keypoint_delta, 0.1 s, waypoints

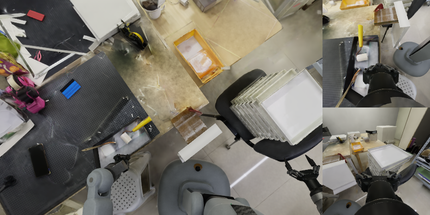R 643 1073 -76, -13 59 80, 99 1 15, 102. L -169 1162 -77, 24 92 30, 56 11 -82, 4. Camera 1200, 0 99 15, 100 0 0

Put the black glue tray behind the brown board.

L497478509499499504504500496
